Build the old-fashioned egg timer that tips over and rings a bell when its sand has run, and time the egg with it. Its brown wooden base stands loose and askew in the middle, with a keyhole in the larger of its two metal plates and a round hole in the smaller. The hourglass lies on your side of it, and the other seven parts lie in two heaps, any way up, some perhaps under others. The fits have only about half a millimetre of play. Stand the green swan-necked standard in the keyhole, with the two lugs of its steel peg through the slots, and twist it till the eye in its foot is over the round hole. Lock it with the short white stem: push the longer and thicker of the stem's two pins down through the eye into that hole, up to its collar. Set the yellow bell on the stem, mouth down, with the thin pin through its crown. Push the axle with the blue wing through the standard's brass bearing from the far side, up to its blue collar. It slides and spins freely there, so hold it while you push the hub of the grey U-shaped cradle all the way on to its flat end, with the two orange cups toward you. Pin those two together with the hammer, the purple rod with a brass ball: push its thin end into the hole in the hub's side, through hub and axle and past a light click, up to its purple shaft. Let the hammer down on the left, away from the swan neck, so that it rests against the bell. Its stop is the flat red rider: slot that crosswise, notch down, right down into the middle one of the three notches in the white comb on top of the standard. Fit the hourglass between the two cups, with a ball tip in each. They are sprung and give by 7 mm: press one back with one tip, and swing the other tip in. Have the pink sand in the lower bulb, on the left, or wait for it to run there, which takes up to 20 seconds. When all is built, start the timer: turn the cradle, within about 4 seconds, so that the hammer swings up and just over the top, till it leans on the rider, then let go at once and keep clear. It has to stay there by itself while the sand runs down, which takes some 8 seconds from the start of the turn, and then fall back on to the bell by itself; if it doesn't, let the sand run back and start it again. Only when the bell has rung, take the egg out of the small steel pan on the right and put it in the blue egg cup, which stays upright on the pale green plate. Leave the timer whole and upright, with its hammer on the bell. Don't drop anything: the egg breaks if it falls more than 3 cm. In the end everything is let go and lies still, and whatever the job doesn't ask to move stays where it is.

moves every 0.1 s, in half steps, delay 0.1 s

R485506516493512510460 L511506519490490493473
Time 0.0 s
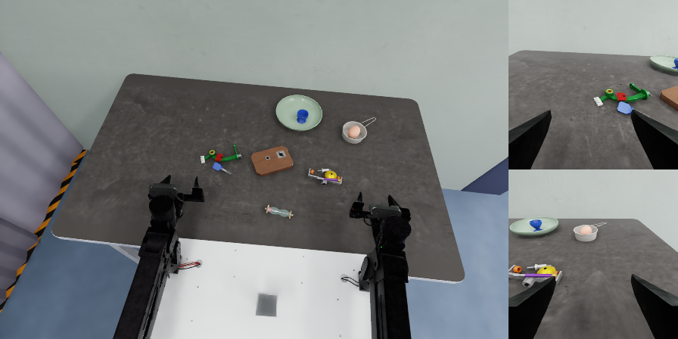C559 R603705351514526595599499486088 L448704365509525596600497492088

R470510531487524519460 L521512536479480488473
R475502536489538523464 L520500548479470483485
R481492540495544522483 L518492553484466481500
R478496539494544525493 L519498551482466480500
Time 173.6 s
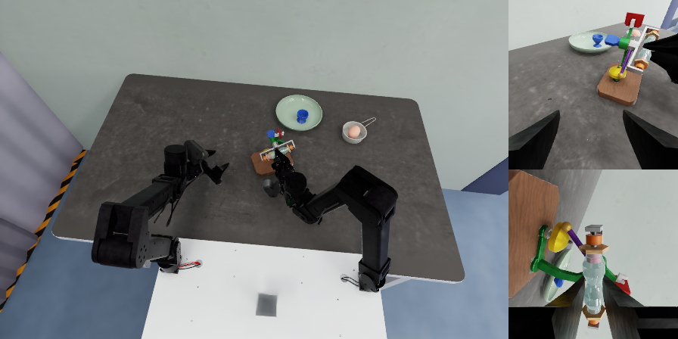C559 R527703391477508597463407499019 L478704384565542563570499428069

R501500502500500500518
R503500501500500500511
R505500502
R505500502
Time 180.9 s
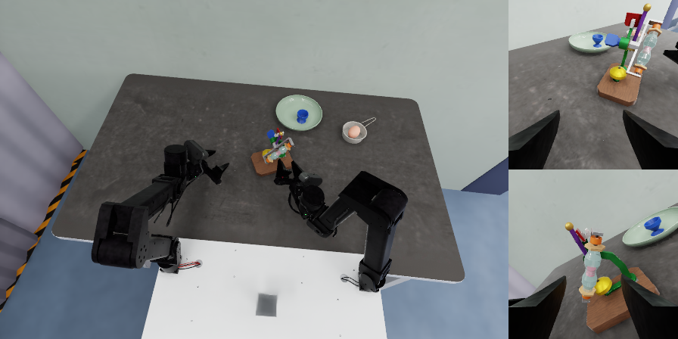C559 R533702380469502595578558524064 L478704384565542563570499428069

R520508504500502471500
R520506504500502471500
R510506502498500481500
R510506502497500484500
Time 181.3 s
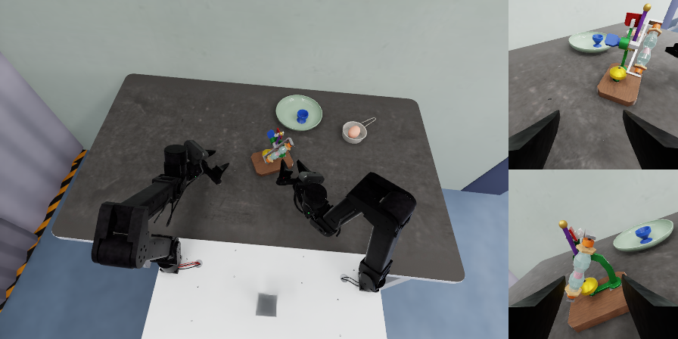C559 R536703381472507596587544522065 L478704384565542563570499428069

R511504504498500481500
R515504504499500478500
R515504504499500478500
R508504503500500485500
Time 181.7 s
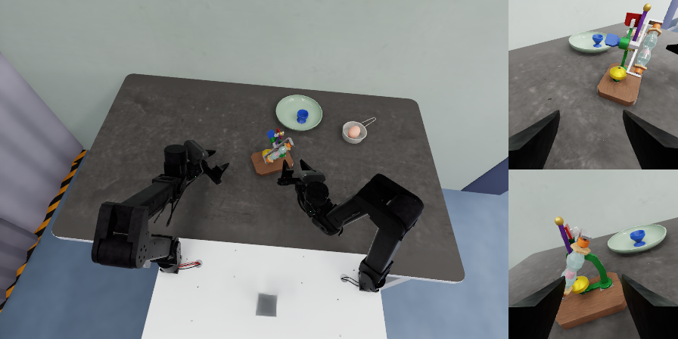C559 R539703381474510596592534521065 L478704384565542563570499428069

R503504501499500494500
hold
hold
hold
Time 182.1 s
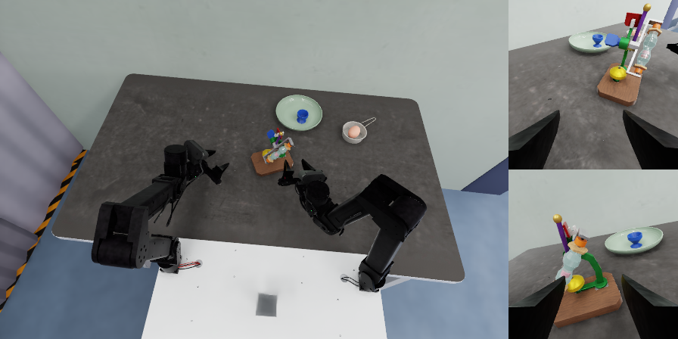C559 R540704382474512596593530521065 L478704384565542563570499428069

hold
R511502504499500483500
R523504507498500468500
R530504508496500458500
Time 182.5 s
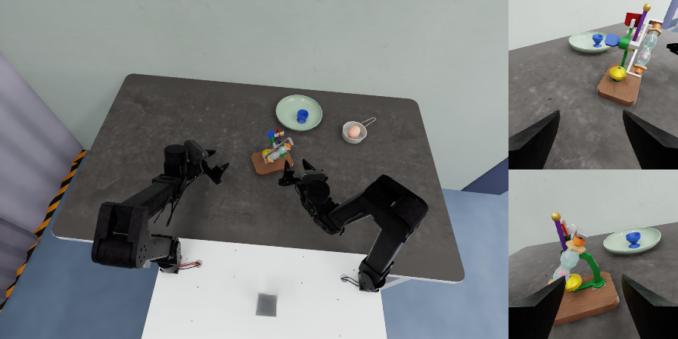C559 R541704382475513596595524521065 L478704384565542563570499428069

R528506509495500456500
R528508509495498456500
R527506512497498455500
R528502513495496456500
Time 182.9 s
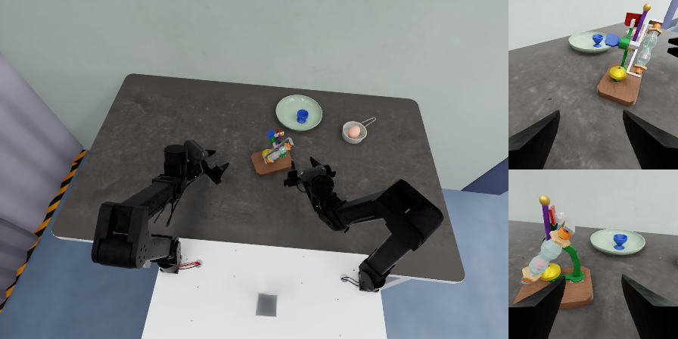C559 R547705383480522595598498521065 L478704384565542563570499428069

R528500513495496456500
R528500513493494457500
R528502513493494457500
R529500515493494457500
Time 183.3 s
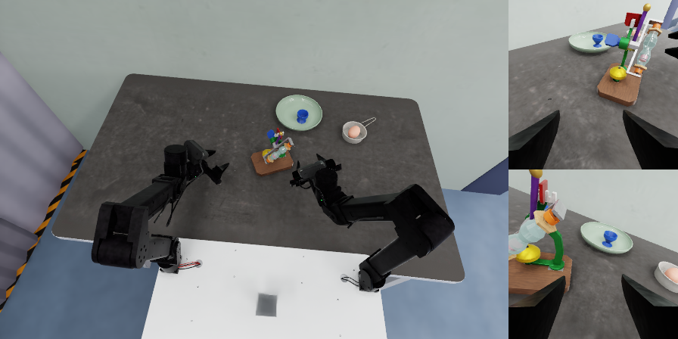C559 R553706386486531594593472524065 L478704384565542563570499428069

R527500516493492457500
R527500516492492459500
R527500516490490460500
R528498518490490460500
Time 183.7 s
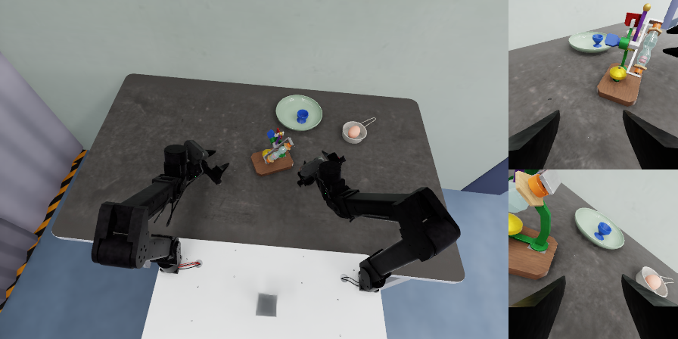C559 R559707388491540591581449530065 L478704384565542563570499428069

R528498518490490460500
R526498519490488459500
R529498520488488459500
R527498521489486461500
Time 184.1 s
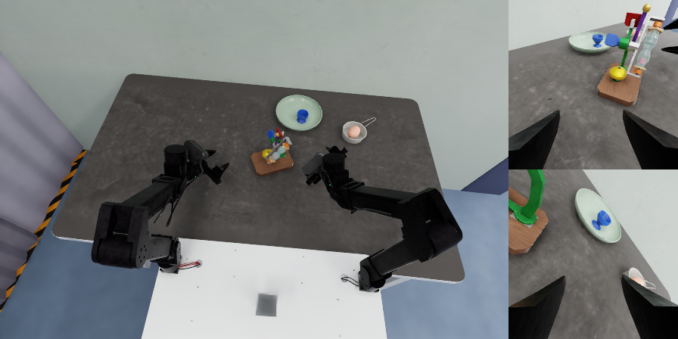C559 R566708391497548588563432539065 L478704384565542563570499428069

R527502521487486462500
R528500522485484463500
R528500522485484463500
R528500522485482463500
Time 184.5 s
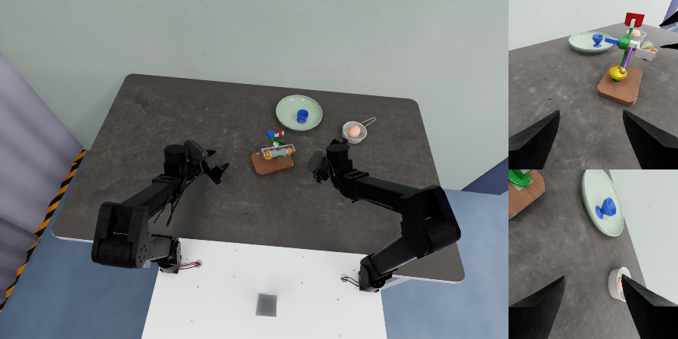C559 R572709395503556583541423550065 L478704384565542563570499428069

R528502522483482464500
R529500524482482466500
R527500525482482466500
R527502525480480467500
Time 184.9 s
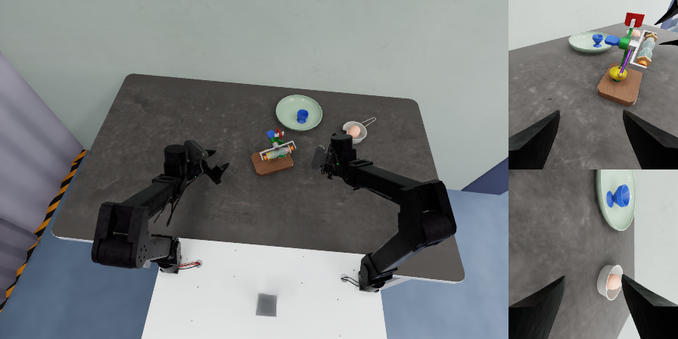C559 R578709400509563577517423561065 L478704384565542563570499428069

R527502525480478467500
R527502525479478468500
R527502525479478470500
R528502527478476471500
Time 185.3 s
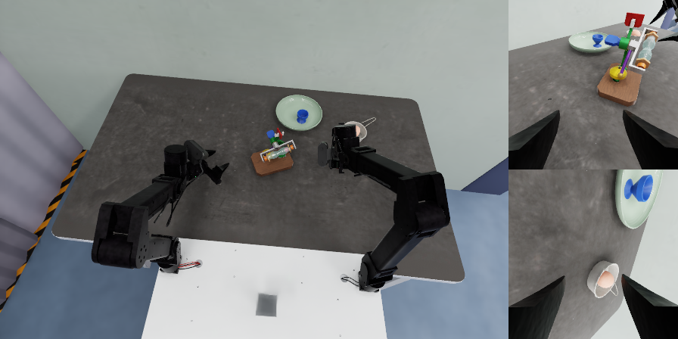C559 R584710404514570570492431572065 L478704384565542563570499428069

R528504527478476471500
R528504527476476472500
R528504527475474474500
R530504528473474475500
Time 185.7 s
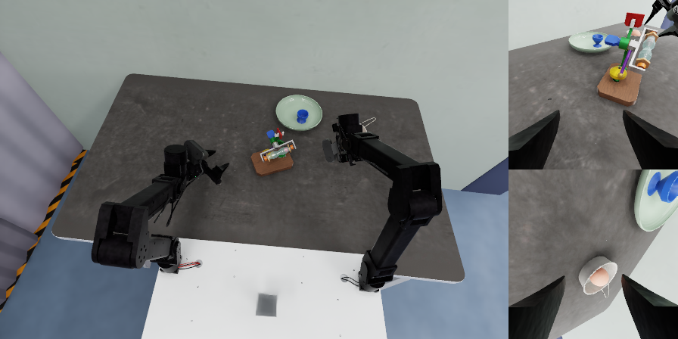C559 R590710410519577562470445578065 L478704384565542563570499428069

R528506527473474475500
R526508528472472478500
R528506527472472478500
R530506528471472480500
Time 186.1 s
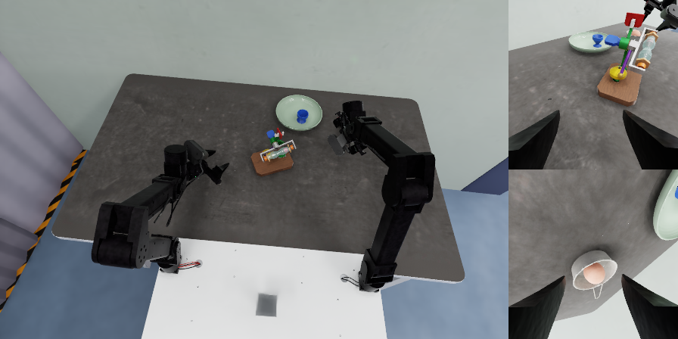C559 R596711417522583552449464578065 L478704384565542563570499428069

R528508527469470481500
R527510525471472485500
R522510519474476488500
R516508515478480490500
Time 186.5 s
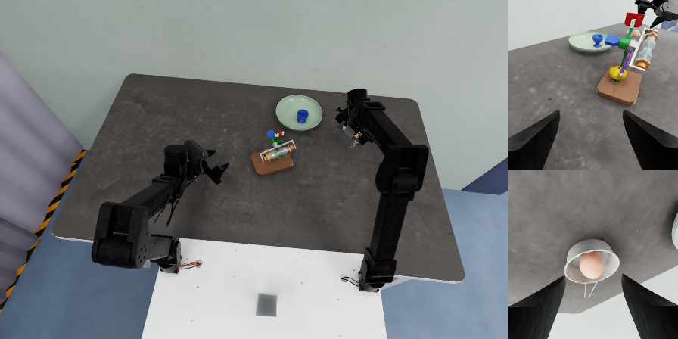C559 R601711423524587542433483573065 L478704384565542563570499428069

R512508512481482493500
R509508509484486494500
R508508507487488495500
R507506506488490497500
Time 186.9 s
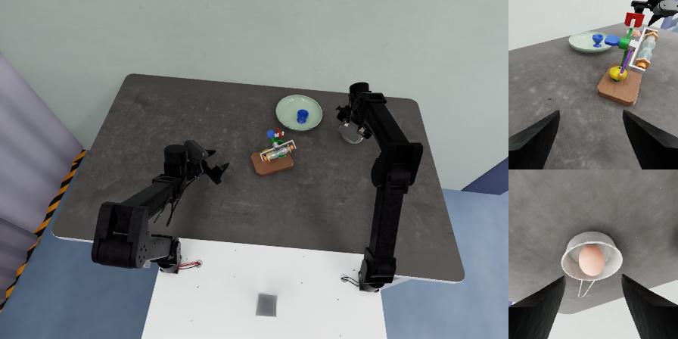C559 R604712427525590537426493567065 L478704384565542563570499428069

R509506505488492497500
R509506505488492497500
R505508502488492499500
R503508497493496499500
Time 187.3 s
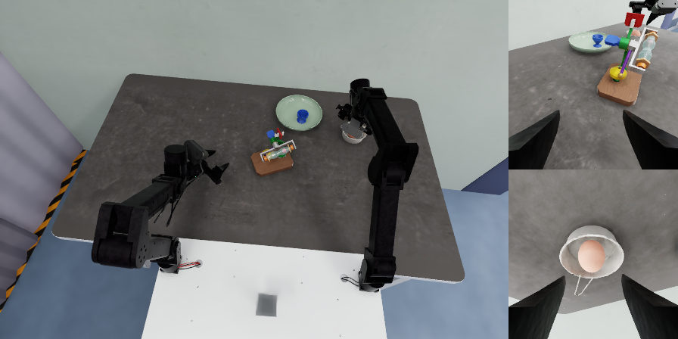C559 R606712429525591533422499563065 L478704384565542563570499428069

R500506496
R498504496
R498504496
R498504496
R498504496
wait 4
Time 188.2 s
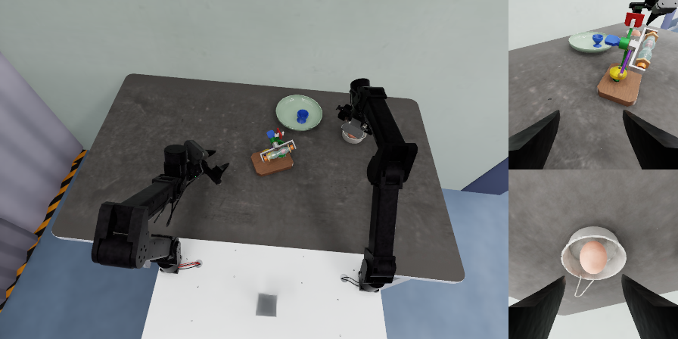C559 R606713429525591532421500562065 L478704384565542563570499428069

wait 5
R502512504500500500494
R504522505500500500494
R506532508500502500490
R507534510501502502493
R509532509
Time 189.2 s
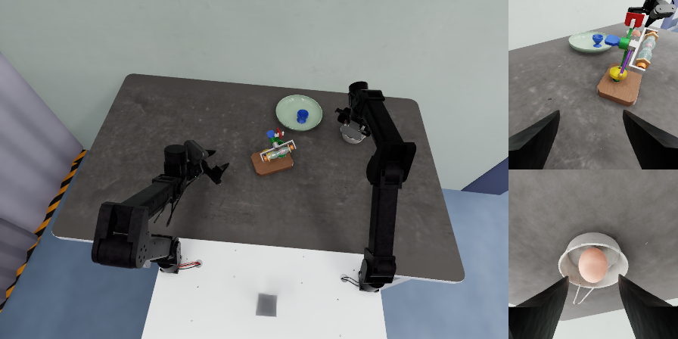C559 R606717429525592531421501562055 L478704384565542563570499428069

R509526509
R509520509
R508516507
R508516507
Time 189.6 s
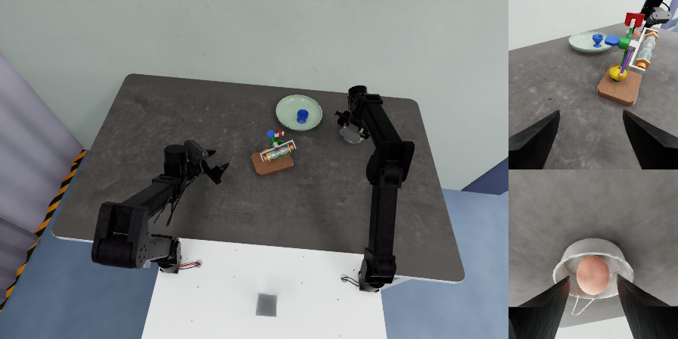C559 R607722430525592531422500562053 L478704384565542563570499428069

R508516507
R508516507
R507510506
R504508505
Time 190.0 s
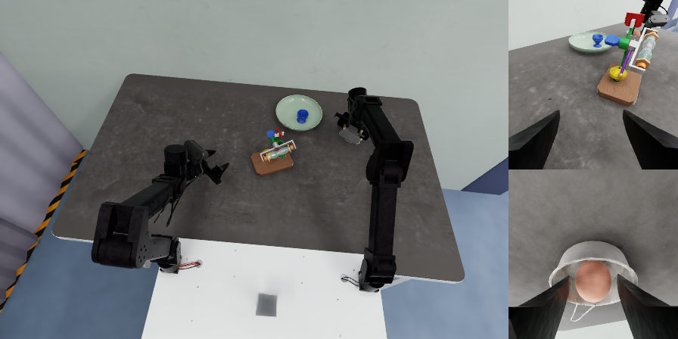C559 R607725431525592531422500562053 L478704384565542563570499428069

R505506506
R504506505500502500494
R504502505500502500494
R503498503500500500488
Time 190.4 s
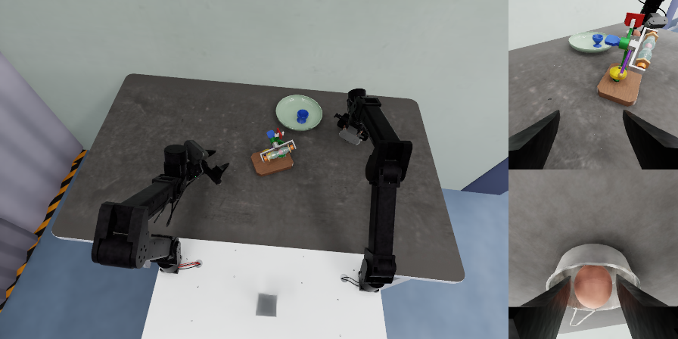C559 R608726431525592530422500562050 L478704384565542563570499428069

R503496503502500499488
R505498502502502499488
R505498502502502499489
R503498501500500500494
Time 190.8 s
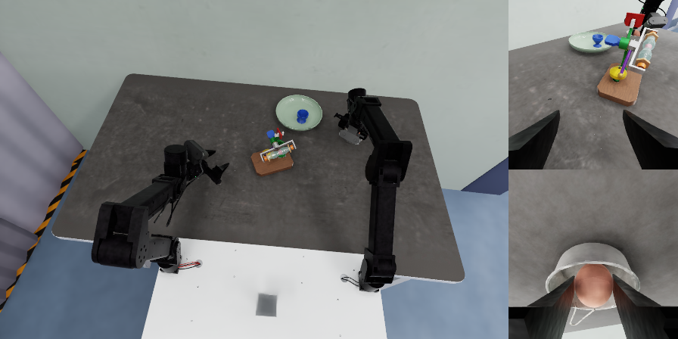C559 R608726432525592530422500562042 L478704384565542563570499428069

R503498501500500500494
R503498501500500500494
R500500500500500500504
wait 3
R500476500
R500450500502498499500
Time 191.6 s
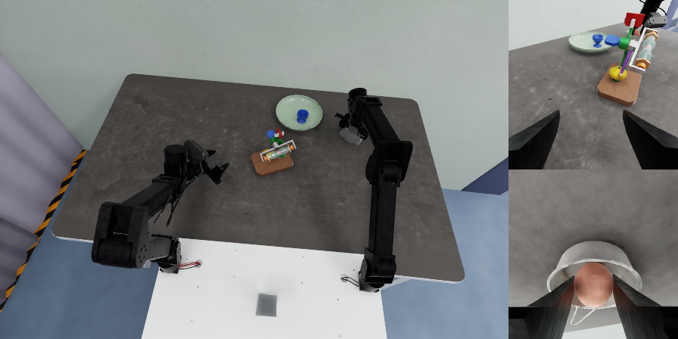C559 R608726432525592530422500563042 L478704384565542563570499428069

R496440500503500503500
R491442500505504506500
R482454504509512516500
R474464505513520523500
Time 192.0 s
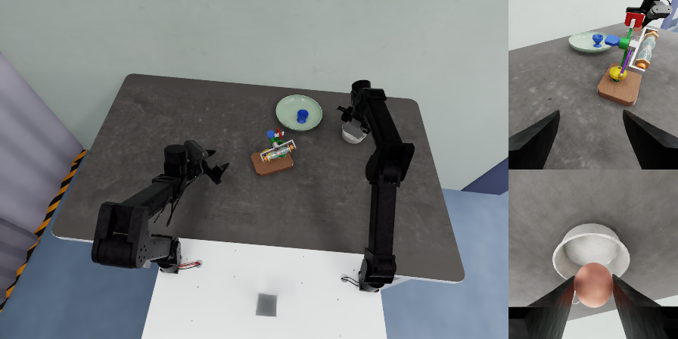C559 R607716432523592532423497563042 L478704384565542563570499428069

R467472509516524530500
R464474512520526533500
R463476515520526533500
R462478518518526534500
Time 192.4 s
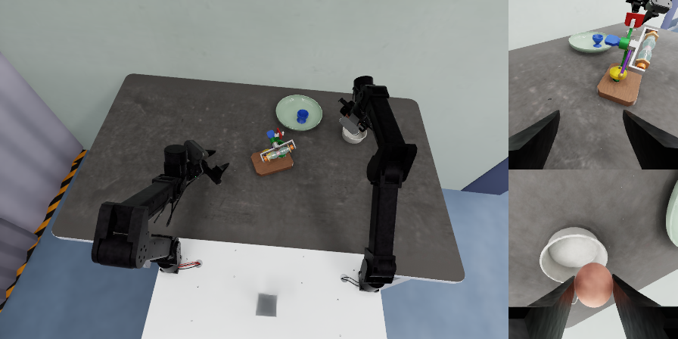C559 R602712434513592538435479573042 L478704384565542563570499428069

R461480516517526536500
R461480516516526539500
R459478517516526539500
R460478518514524540500
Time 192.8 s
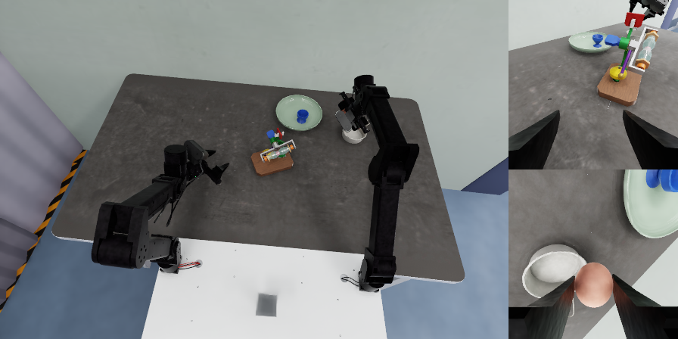C559 R596710436500590544454461580042 L478704384565542563570499428069

R457480517512524541500
R459480517512524541500
R459480517510522541500
R458478519510522541500
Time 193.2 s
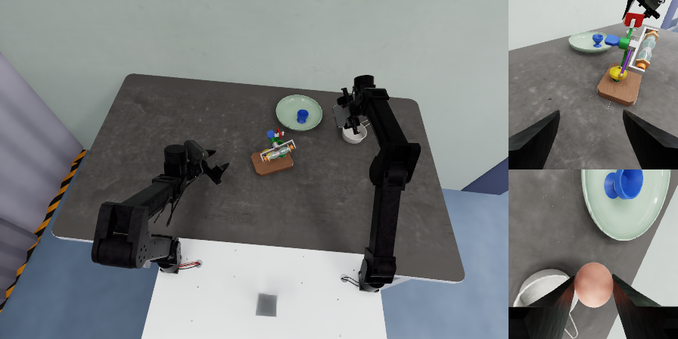C559 R590709438487586550477448582042 L478704384565542563570499428069

R458480519509520542500
R456482518507520543500
R456482518505518544500
R456482518503518545500
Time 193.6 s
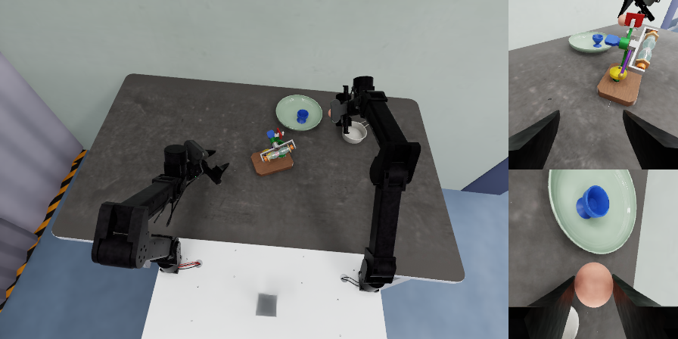C559 R583708441474580555501444583042 L478704384565542563570499428069

R456482518501516546500
R455486516501516546500
R455490516499514547500
R455492516497514546500
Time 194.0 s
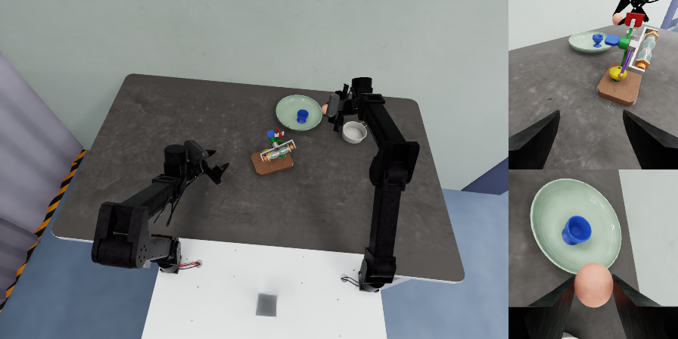C559 R576706443461571558525448581042 L478704384565542563570499428069

R456490518495512546500
R455496516493510547500
R455498516491508546500
R455496516491508546500
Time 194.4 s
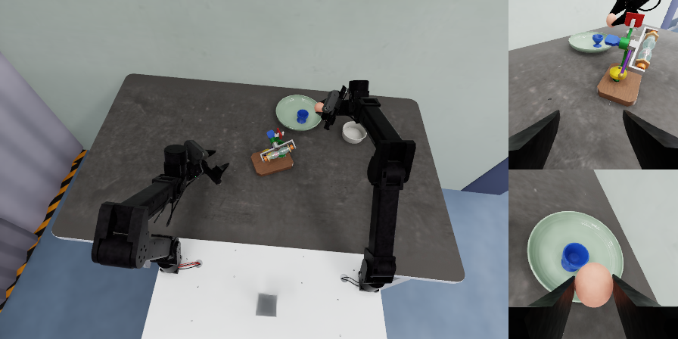C559 R569707446448562558544461581042 L478704384565542563570499428069

R455494516490506544500
R456492518490504544500
R470492512494502529500
R474492510494500525500
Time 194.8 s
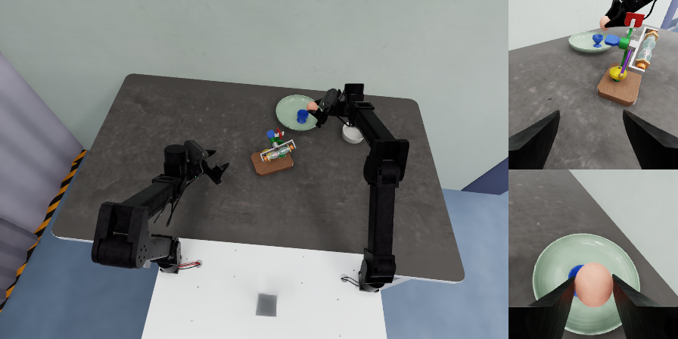C559 R562708448436552556555481581042 L478704384565542563570499428069

R475492512496500524500
R472498511494500525500
R479496507497500517500
R485492507501498513500
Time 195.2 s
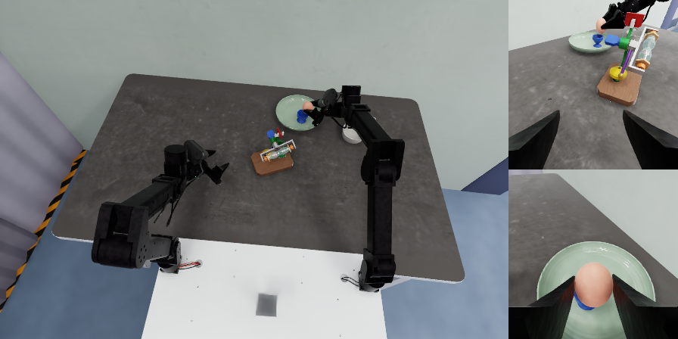C559 R558710450430547554558493581042 L478704384565542563570499428069

R487494506502498510500
R487502506501498511500
R487504506501500511500
R487504506501500511500
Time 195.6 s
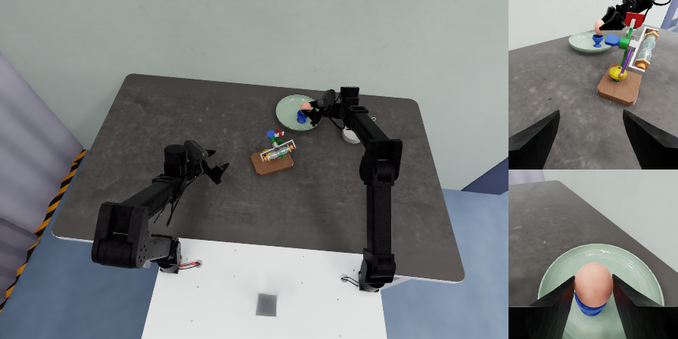C559 R556711450428544554559498581042 L478704384565542563570499428069

R491498504502498508500
R494498501
R496494500
R496490502
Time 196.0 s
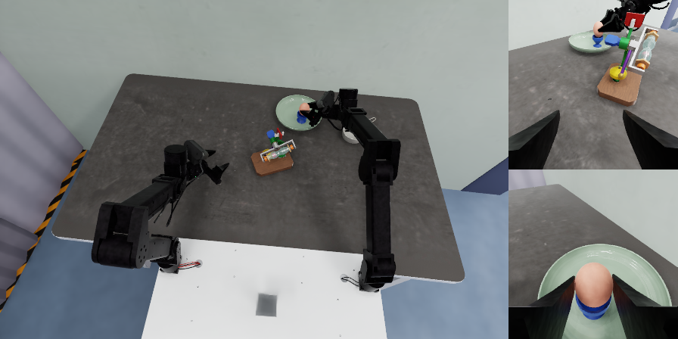C559 R555713451427542553559500581042 L478704384565542563570499428069

R496490502
R496490502
R496492502
R498494501
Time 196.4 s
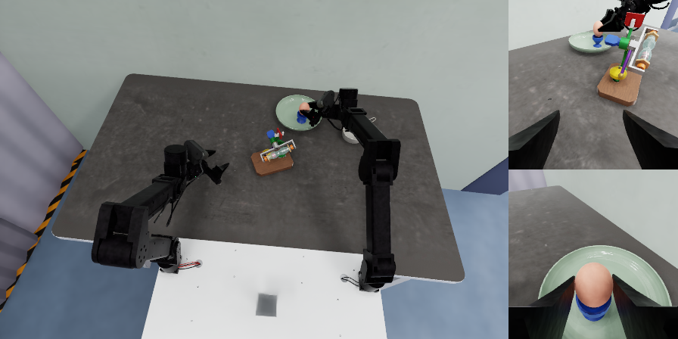C559 R555712451426541553558500581042 L478704384565542563570499428069

R498496501
hold
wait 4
R500504500
R498510501
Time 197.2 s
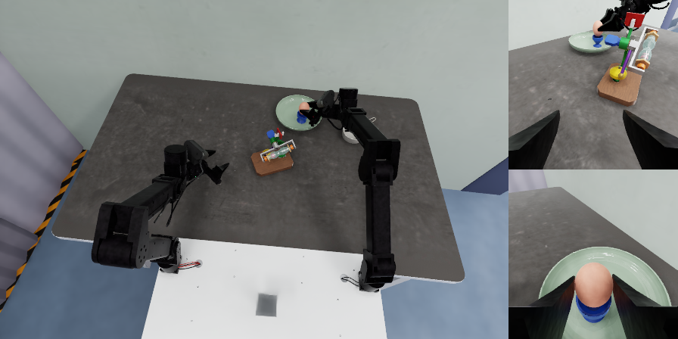C559 R555712451426541553558500581042 L478704384565542563570499428069

R500516500
R499524498
R501524497
R499524498
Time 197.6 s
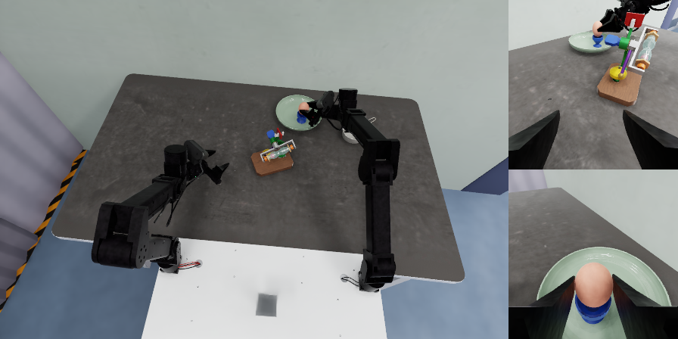C559 R555712451426540554558499581042 L478704384565542563570499428069

R500522500
R502522499
R501524497
R502518499
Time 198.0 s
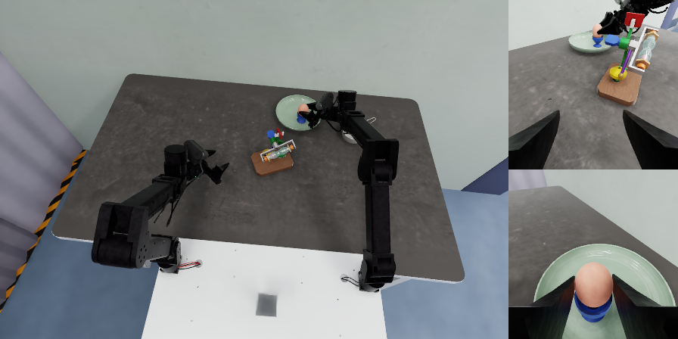C559 R555715451426540554558499581042 L478704384565542563570499428069

R502514499
R502512499
R502510499
R502510499
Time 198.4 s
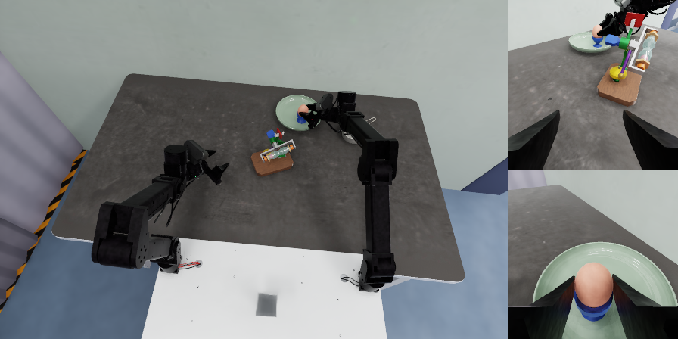C559 R555716451426540553558499581042 L478704384565542563570499428069

R502510499
R502508499
R502504499
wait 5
R500502500499500498519
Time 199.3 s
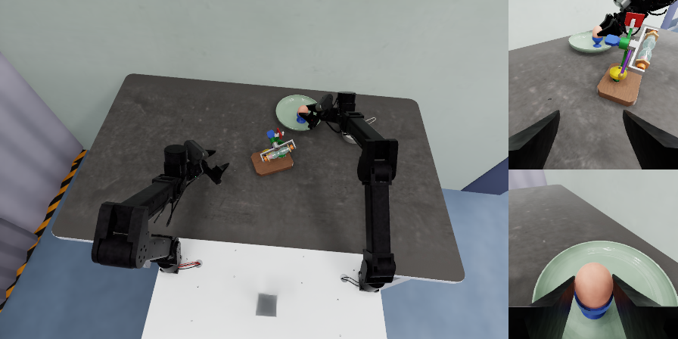C559 R555716451426540553558499581042 L478704384565542563570499428069

R500502500499500498519
R500502500499500498513
hold
R501496502
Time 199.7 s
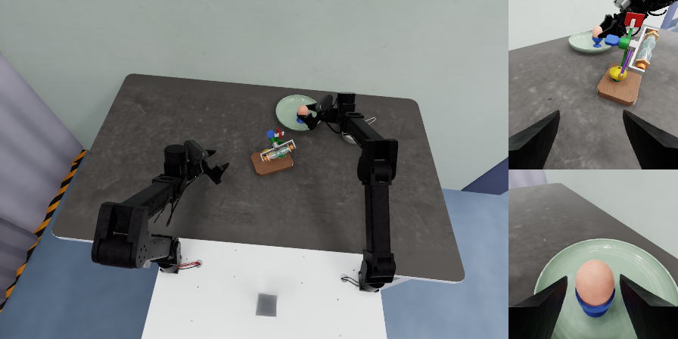C559 R555717451426541553558501582060 L478704384565542563570499428069

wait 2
R516484491
R530468479
R537454474
R534446473
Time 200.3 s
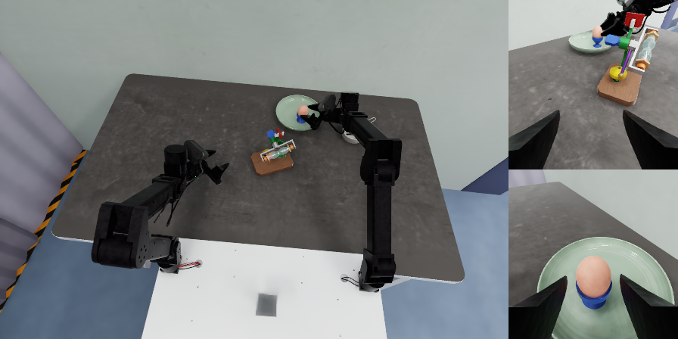C559 R558714449427542553559500581061 L478704384565542563570499428069

R521446475
R514444478
R513440481
R513436481
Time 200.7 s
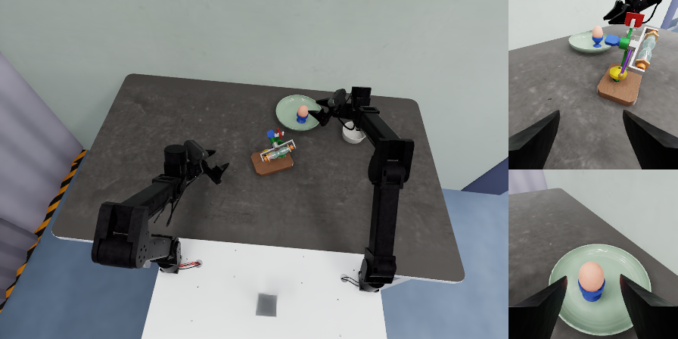C559 R563704445427542554559500581061 L478704384565542563570499428069

R508456488
R501478493
R496496495
R496498495
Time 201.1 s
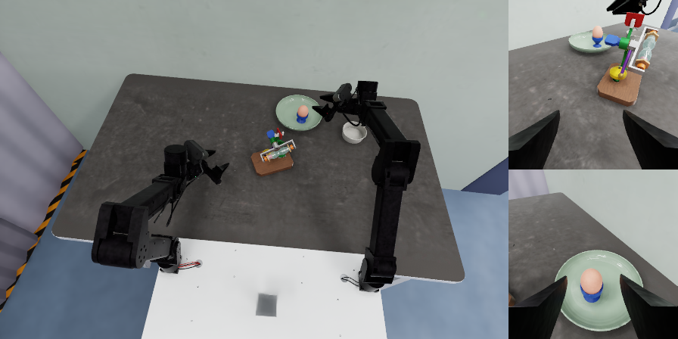C559 R565698444427542554559499581061 L478704384565542563570499428069

R496496495
R497496497
R498498496
hold
